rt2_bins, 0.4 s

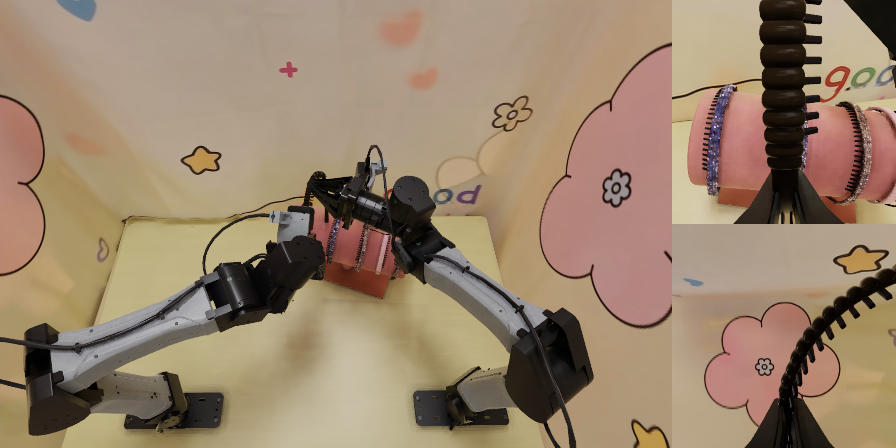R 340 3 365, 43 90 6, -1 7 -100, 6. L 270 15 288, 84 -27 -48, -21 -96 17, 8. Camera -98 -22 912, 54 -2 -84, -1 -100 2

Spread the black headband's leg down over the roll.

0 134 124 116 141 87 126 255 142 130 107 154 142 123 255
